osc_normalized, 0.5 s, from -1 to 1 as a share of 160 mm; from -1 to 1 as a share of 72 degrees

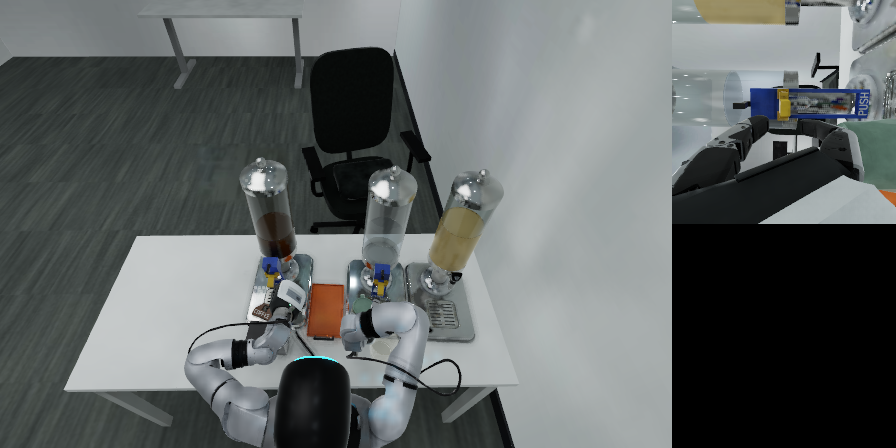R 346 -142 190, 94 -33 3, 2 -2 -100, 31, tips 12 110 169, 8 161 177, -1 112 104, -22 117 102, -41 127 102. L 323 132 156, -1 22 -98, 97 -24 -6, 66, tips 13 96 167, 19 182 178, 17 112 102, 38 117 97, 57 126 94. Camera -128 -36 1108, 65 2 -76, 4 -100 0

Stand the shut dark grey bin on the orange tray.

[-0.002, 0.000, 0.000, 0.000, 0.000, 0.000, 0.20, 0.000, 0.000, 0.000, 0.000, 0.000, 0.000, 0.000, 0.000, 0.000, 0.000, 0.000, 0.000, 0.000, 0.000, 0.000, 0.000, 0.000, 0.000, 0.000, 0.000, 0.000, -0.49, 0.000, 0.000, 0.000, 0.000, 0.000, 0.000, 0.000, 0.000, 0.000, 0.000, 0.000, 0.000, 0.000, 0.000, 0.000]
